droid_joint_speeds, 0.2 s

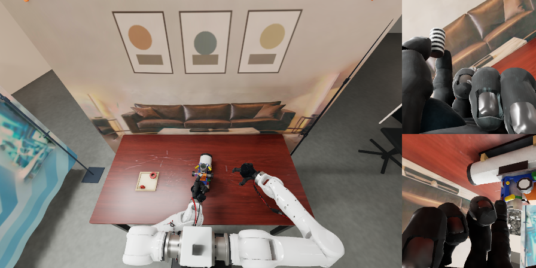R joints -88 -7 67 -110 -28 -18 -9, 411 -245 247, -14 40 -91, -94 -34 0, 72, tips -76 -109 163, -51 -198 171, -30 -151 102, -14 -149 95, -2 -130 70. L joints 84 -64 -24 -124 -56 -36 69, 388 14 307, 76 0 65, 62 -27 -73, 13, tips -18 143 197, -6 155 185, -1 133 118, 2 131 100, 14 126 83. Camera -71 -30 1282, 63 4 -77, 4 -100 -2

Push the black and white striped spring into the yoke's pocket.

[0.00, 0.00, 0.00, 0.00, 0.00, 0.00, 0.00, 0.22, 0.000, 0.000, 0.000, 0.000, 0.000, 0.000, 0.000, 0.000, 0.000, 0.000, 0.000, 0.000, 0.000, 0.000, 0.000, 0.05, -0.13, -0.06, -0.05, -0.21, -0.02, 0.19, 0.93, 0.000, 0.000, 0.000, 0.000, 0.000, 0.000, 0.000, 0.000, 0.000, 0.000, 0.000, 0.000, 0.000, 0.000, 0.000]
